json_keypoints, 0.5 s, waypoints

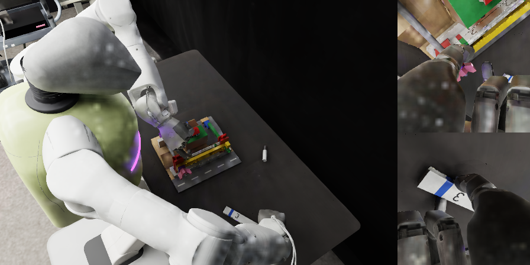R 426 -414 11, 0 0 -100, -89 -47 0, 25, tips -41 -76 199, -38 -108 198, -20 -74 103, 1 -77 96, 20 -84 87. L 328 -63 141, 50 -1 -86, 14 -98 10, 21, tips -44 77 198, -41 106 197, -20 74 102, 0 76 96, 18 82 86. Camera 68 -598 1023, 30 52 -80, 86 -50 0
{"right": {"points": [426.4, -413.4, 130.8, 445.9, -403.3, 10.7, 406.5, -424.0, 10.8], "thumb": [-41.0, -76.2, 198.8], "index": [-37.8, -107.9, 197.8], "middle": [-19.7, -74.3, 102.9], "ring": [0.9, -77.1, 96.3], "little": [20.2, -84.0, 86.6]}, "left": {"points": [267.7, -61.0, 244.8, 330.8, -82.9, 143.1, 324.9, -42.2, 139.0], "thumb": [-43.8, 77.5, 197.7], "index": [-41.2, 106.2, 197.1], "middle": [-19.6, 73.8, 101.7], "ring": [0.2, 75.8, 96.3], "little": [17.6, 81.9, 86.2]}}

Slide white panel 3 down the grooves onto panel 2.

{"right": {"points": [426.5, -413.6, 142.8, 435.1, -408.9, 22.8, 417.4, -418.3, 22.8]}, "left": {"points": [267.8, -61.0, 245.0, 331.0, -84.0, 143.3, 324.8, -41.2, 139.0], "thumb": [-43.6, 78.0, 197.5], "index": [-41.0, 105.6, 196.8]}}
